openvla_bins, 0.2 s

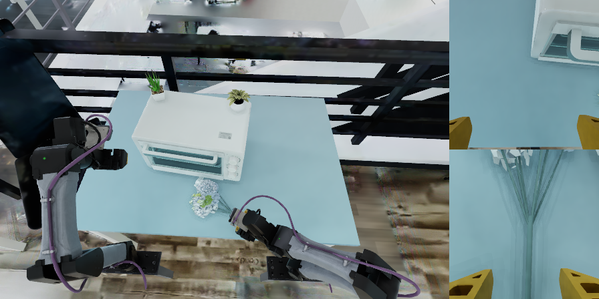R 70 283 912, -43 -2 90, 48 -85 21, 46. L -376 25 748, 1 2 100, 100 5 -1, 78. Camera 979, 1 -53 -85

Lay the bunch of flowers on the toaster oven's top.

125 126 134 128 128 128 126 128 128 128 128 128 128 219
